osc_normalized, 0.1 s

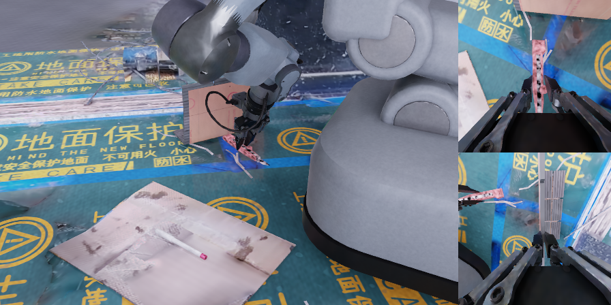R 364 -188 194, 6 -2 -100, 79 -61 6, 7. L 271 -4 82, 35 -20 -91, -50 -87 0, 24. Camera -155 941 674, 38 -77 -51, -90 -44 0

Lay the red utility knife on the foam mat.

[-0.069, 0.053, -0.031, -0.030, -0.044, -0.001, 1.00, 0.002, 0.087, -0.002, 0.004, -0.008, 0.036, 1.00]
